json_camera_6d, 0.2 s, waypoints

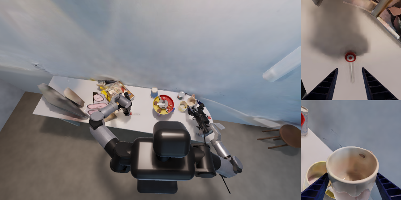R 379 25 1164, -27 -75 61, 78 -54 -32, 84. L -207 119 1271, 0 40 91, 12 -91 40, 51. Camera 1270, -1 -40 -92
{"right": {"position": [0.379, 0.025, 1.164], "rotation": [-0.571, -0.387, -0.724, 0.776, -0.542, -0.323], "gripper": 0.084}, "left": {"position": [-0.207, 0.119, 1.271], "rotation": [-0.993, -0.108, 0.051, 0.119, -0.908, 0.401], "gripper": 0.051}}

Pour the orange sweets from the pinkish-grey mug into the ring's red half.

{"right": {"position": [0.431, 0.028, 1.187], "rotation": [-0.390, -0.504, -0.771, 0.906, -0.361, -0.222], "gripper": 0.043}, "left": {"position": [-0.207, 0.119, 1.271], "rotation": [-0.993, -0.107, 0.051, 0.118, -0.909, 0.401], "gripper": 0.052}}
